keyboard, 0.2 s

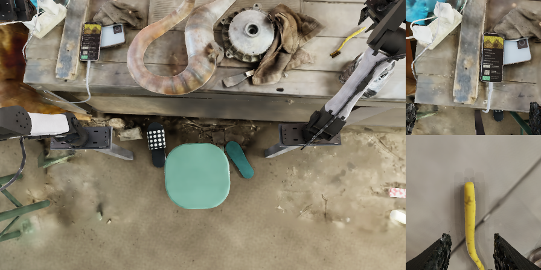R 577 855 562, -7 100 -6, 53 -2 -85, 37. L -483 591 437, -1 87 49, 100 0 3, 94. Camera 904, -1 98 19, 100 1 0

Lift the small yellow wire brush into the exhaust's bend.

R> d1 f8 x1
